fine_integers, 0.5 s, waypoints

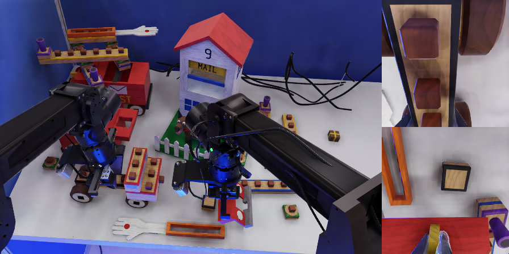R 381 -102 88, 3 -8 -100, 100 -9 3, 8. L 441 137 58, -1 -16 -99, 99 -12 1, 31. Camera 8 -6 701, 68 -4 -73, -2 -100 3
38071,-10243,8779,22682,20641,-471,768,44099,13707,5818,22659,20029,-1656,3122

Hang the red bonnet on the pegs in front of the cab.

42468,2309,16143,25694,22643,7448,0,44202,13693,5441,22831,19992,-1541,0
